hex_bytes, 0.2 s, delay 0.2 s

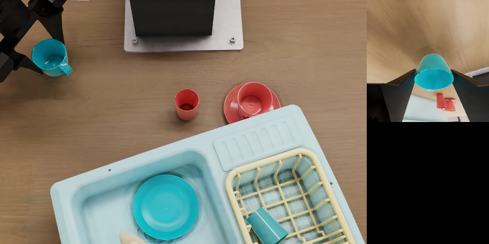R -229 724 396, 34 93 -18, 51 -2 86, 54. Camera 787, 0 93 36, 100 0 0

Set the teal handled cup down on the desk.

7FF8058477FB7FD801D84
